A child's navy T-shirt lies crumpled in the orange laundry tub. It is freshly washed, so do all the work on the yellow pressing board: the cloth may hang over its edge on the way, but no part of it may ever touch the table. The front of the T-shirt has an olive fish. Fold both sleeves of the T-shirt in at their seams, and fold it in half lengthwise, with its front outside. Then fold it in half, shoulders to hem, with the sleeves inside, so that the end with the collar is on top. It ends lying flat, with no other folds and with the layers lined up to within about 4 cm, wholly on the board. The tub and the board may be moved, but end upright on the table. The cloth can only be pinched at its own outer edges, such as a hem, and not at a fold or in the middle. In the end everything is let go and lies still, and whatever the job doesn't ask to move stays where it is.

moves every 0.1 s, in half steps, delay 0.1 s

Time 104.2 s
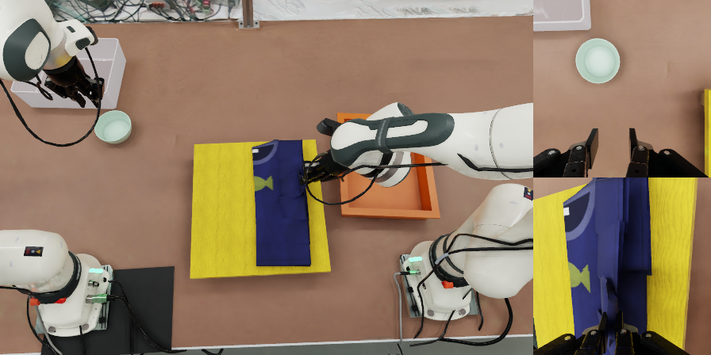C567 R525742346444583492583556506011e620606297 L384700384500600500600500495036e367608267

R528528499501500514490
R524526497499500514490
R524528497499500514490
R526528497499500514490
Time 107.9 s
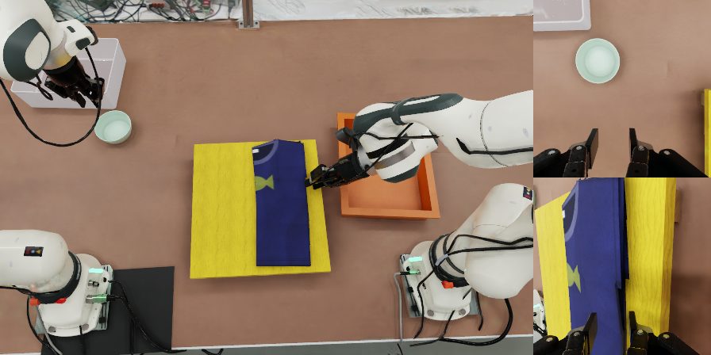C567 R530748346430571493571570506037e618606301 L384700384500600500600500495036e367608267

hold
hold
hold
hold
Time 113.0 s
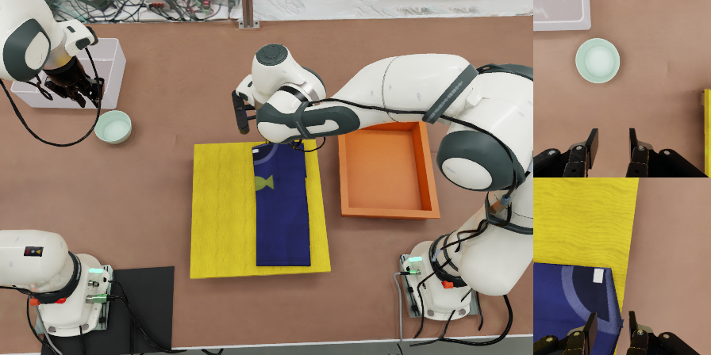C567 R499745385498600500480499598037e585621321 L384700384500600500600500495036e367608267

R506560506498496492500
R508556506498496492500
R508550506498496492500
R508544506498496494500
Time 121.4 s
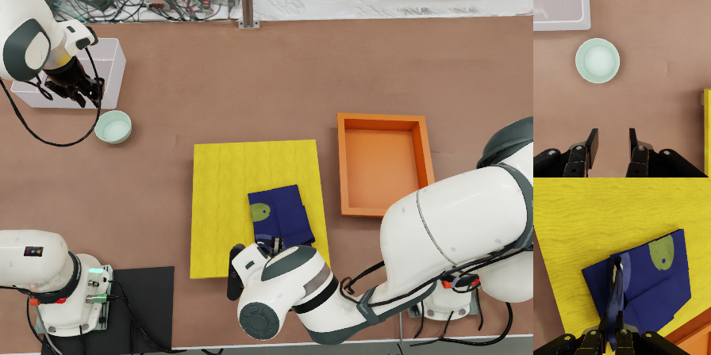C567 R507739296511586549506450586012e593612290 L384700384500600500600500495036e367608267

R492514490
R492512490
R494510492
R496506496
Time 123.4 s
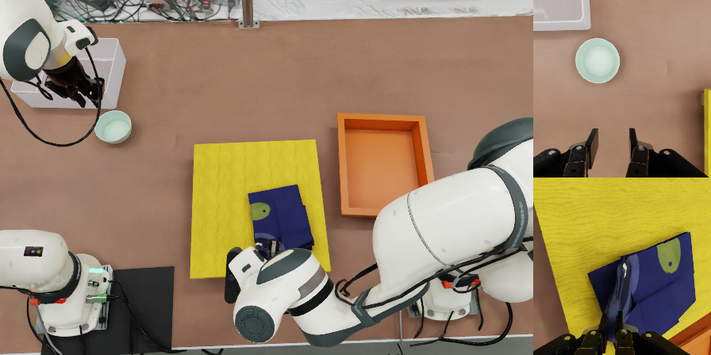C567 R505741295512587549505450587012e590612290 L384700384500600500600500495036e367608267

R504502500
R504502500
R504502500498500500526
R504502500498500500526
R504502500498500500526
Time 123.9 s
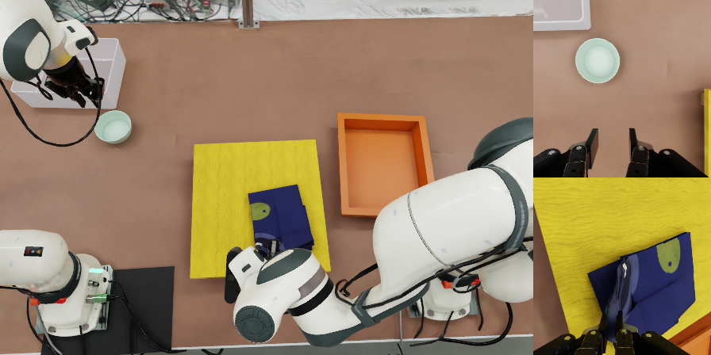C567 R505741295512587549505450587018e590612290 L384700384500600500600500495036e367608267

R504502500498500500513
hold
hold
hold
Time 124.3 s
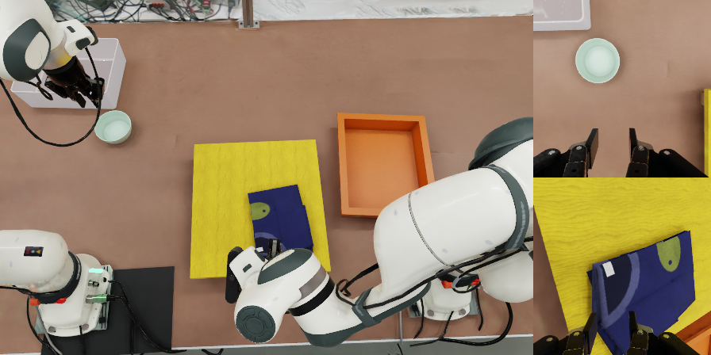C567 R506741295512586549505450587037e591612290 L384700384500600500600500495036e367608267

hold
hold
hold
hold
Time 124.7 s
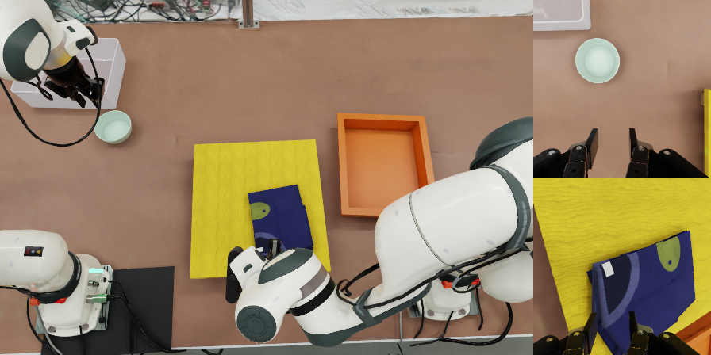C567 R506741295511587549505450587037e591612290 L384700384500600500600500495036e367608267

hold
hold
R504466502494500500500
R506432504488500502500
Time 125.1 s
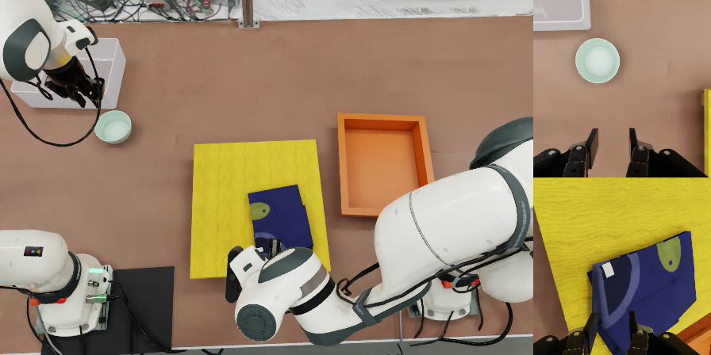C567 R506741295511587548506451587037e592612290 L384700384500600500600500495036e367608267

R513404523478500505500
R524390543472500509500
R536392561466500511500
R543400572463500513500
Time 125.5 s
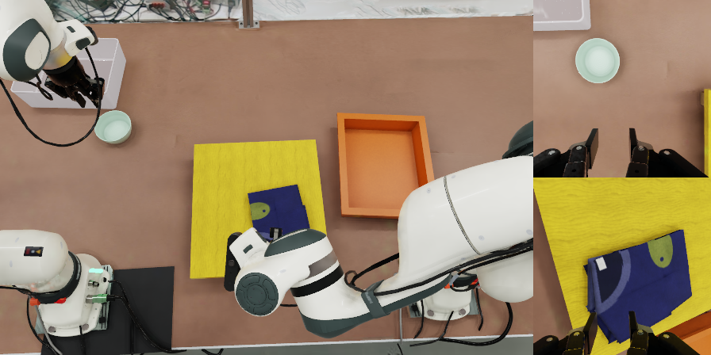C567 R507727298510594534507466594037e605608290 L384700384500600500600500495036e367608267

R547408572461500513500
R545414568459500512500
R544416564457500512500
R542416562458500510500
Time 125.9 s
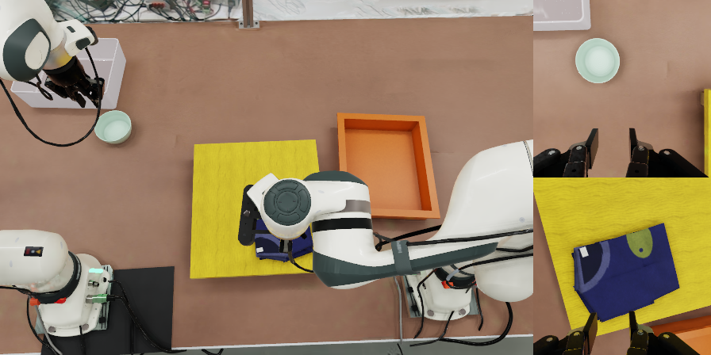C567 R512714308504599515509485598037e621606290 L384700384500600500600500495036e367608267

R532442541472500505500
R519468519486500501500
R508492496494500496500
R505504484498498494500
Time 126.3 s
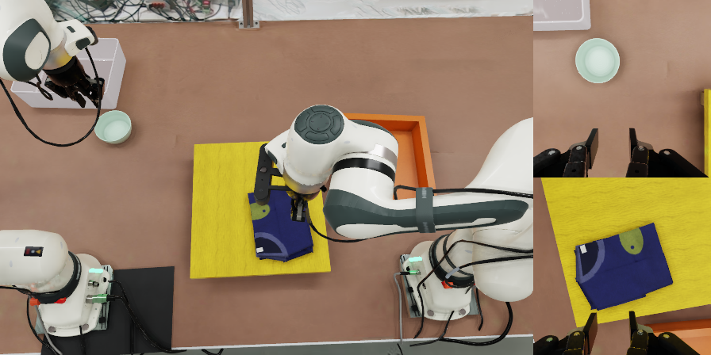C567 R516705317498600500511500599037e630606291 L384700384500600500600500495036e367608267

R505506486498498494500
R502504488498498494500
R500502490
R498502494
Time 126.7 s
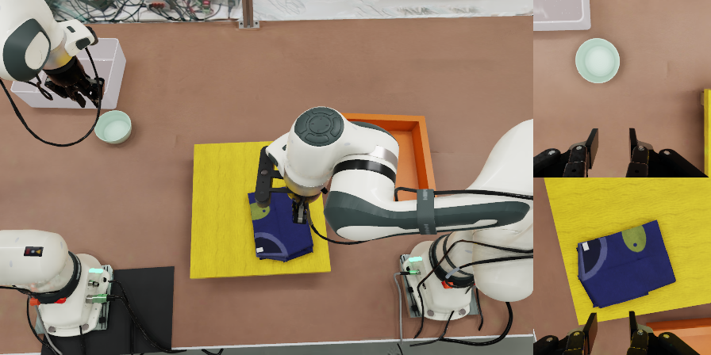C567 R517705315499600499510501599037e631606290 L384700384500600500600500495036e367608267

R494500498
R492500500
R492500500
R492498500
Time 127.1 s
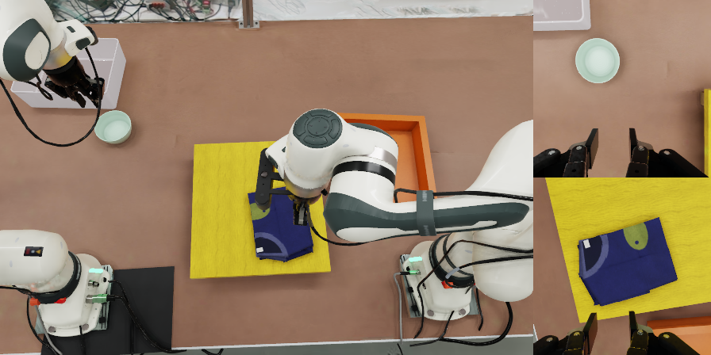C567 R518706315500600499510501600037e630606290 L384700384500600500600500495036e367608267

R494498502
R496498502
hold
hold
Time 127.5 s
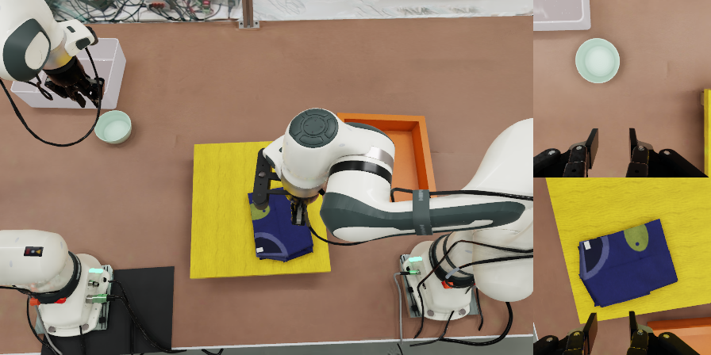C567 R516706315501600499510501600037e629606291 L384700384500600500600500495036e367608267

hold
hold
hold
hold
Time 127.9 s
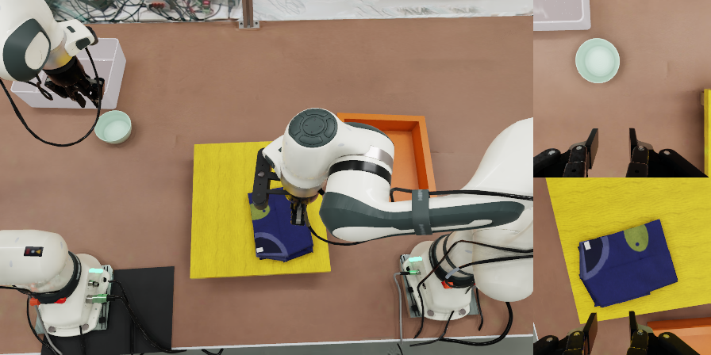C567 R516706315501600499510501600037e629606291 L384700384500600500600500495036e367608267

hold
hold
hold
hold
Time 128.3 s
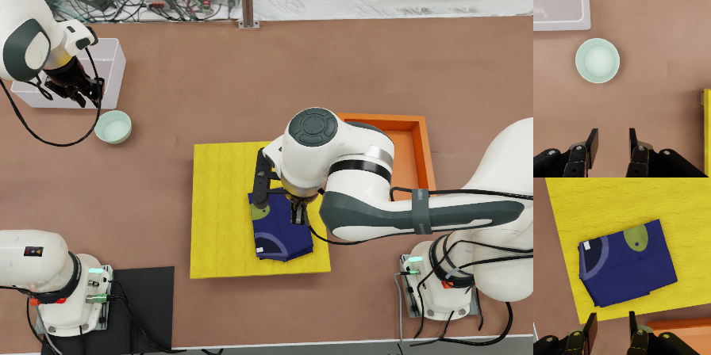C567 R516706315501600499510501600037e629606291 L384700384500600500600500495036e367608267

hold
hold
hold
hold
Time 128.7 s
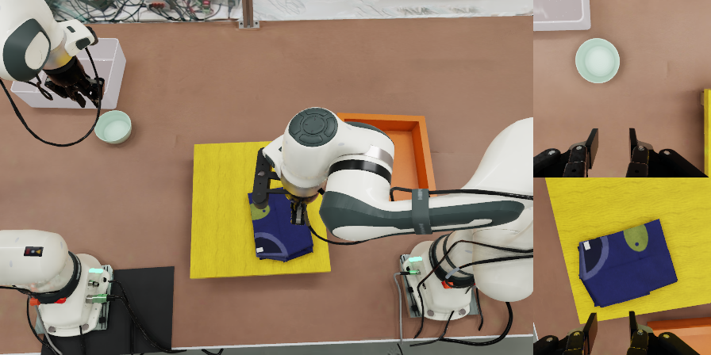C567 R516706315501600499510501600037e629606291 L384700384500600500600500495036e367608267

done
